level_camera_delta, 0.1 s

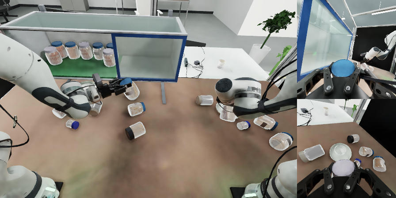R 550 645 611, 58 74 35, 75 -32 -58, 73. L -101 505 642, 88 -11 45, 43 -20 -88, 70. Camera 822, 2 71 71, 100 -3 0

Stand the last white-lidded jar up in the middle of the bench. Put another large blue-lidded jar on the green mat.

R454494529504496497490 L470463498503494492490
